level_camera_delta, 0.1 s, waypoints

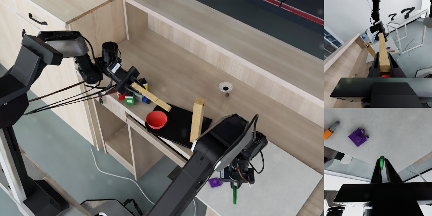R 244 992 521, 7 100 -4, 99 -7 -12, 11. L -73 823 801, 75 2 -67, -61 42 -67, 18. Camera 1073, 0 75 66, 100 0 0

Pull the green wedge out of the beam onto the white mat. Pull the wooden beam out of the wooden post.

R503518488494499504489 L501501500501500500482
